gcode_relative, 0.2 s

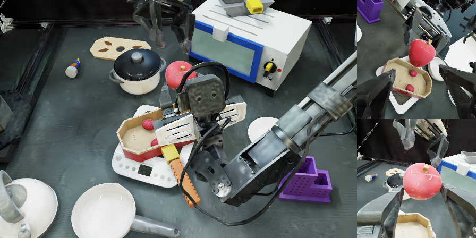R -33 6 182, 95 30 3, 29 -95 7, 53. L 35 22 212, -84 -28 -47, -53 63 57, 62. Camera -425 2 559, 63 2 -77, 1 -100 -2

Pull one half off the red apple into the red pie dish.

T1 G91 G1 X-0.8 Y-0.4 Z0.1 A0.0 B0.0 C0.0 S40.0
T2 G91 G1 X-2.5 Y0.2 Z-0.9 A0.1 B-0.2 C-0.2 S62.7
